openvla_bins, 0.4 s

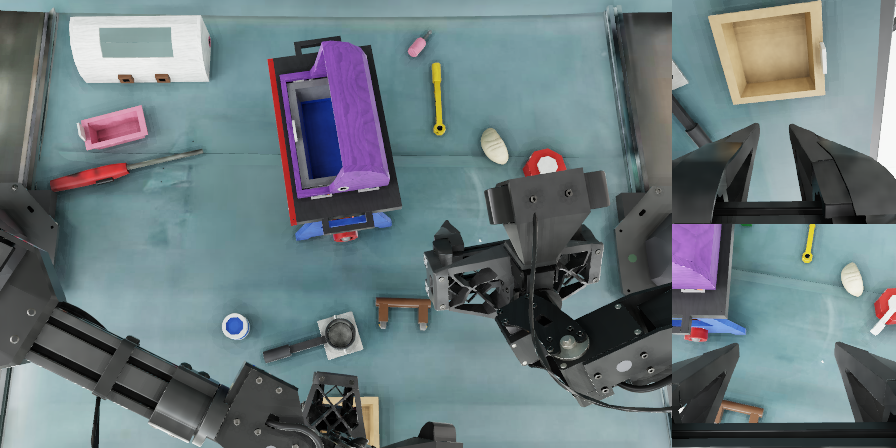R 150 0 594, -13 -49 86, 99 -16 5, 64. L -12 239 644, -4 24 97, -11 96 -25, 19. Camera 783, 0 -26 -97

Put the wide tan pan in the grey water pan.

128 128 128 128 128 128 255 137 145 131 128 126 116 82
